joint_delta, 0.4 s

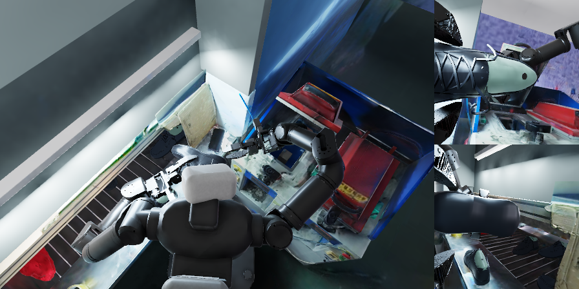R joints 63 -137 -40 -92 -136 45 56, 360 -44 304, -26 94 -20, 16 -17 -97, 92. L joints 28 46 -3 -127 -48 -31 11, 334 63 292, 53 -83 17, -2 -22 -98, 84. Camera -130 -47 1351, 46 3 -89, 6 -100 0

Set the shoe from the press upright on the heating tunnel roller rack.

R504502505507501508510500 L638570608479821563360459
